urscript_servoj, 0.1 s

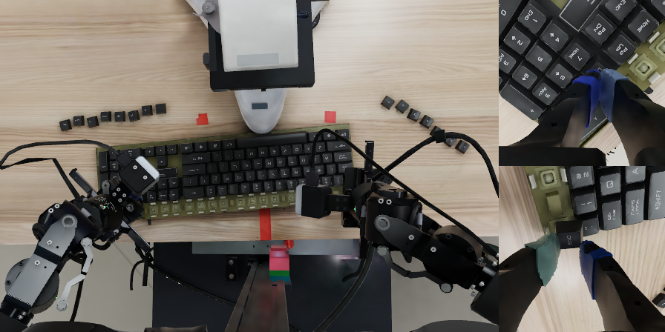R joints 6 50 -56 111 9 24 -52, 163 -137 58, 19 6 -98, 98 -5 18, 15. L joints 19 -51 18 102 -25 -16 42, 154 211 40, 20 -19 -96, -72 -69 -2, 0. Camera 147 -7 853, 7 4 -100, -1 -100 -4
servoj([0.1054, 0.8683, -0.9775, 1.9326, 0.1500, 0.4215, -0.9066]) # right
rq_move(217) # right
servoj([0.3377, -0.8860, 0.3168, 1.7817, -0.4349, -0.2878, 0.7319]) # left
rq_move(255) # left

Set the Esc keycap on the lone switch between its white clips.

servoj([0.1380, 0.8434, -0.9893, 1.9003, 0.1716, 0.4724, -0.9346]) # right
rq_move(227) # right
servoj([0.3453, -0.8854, 0.3176, 1.7753, -0.4391, -0.2882, 0.7303]) # left
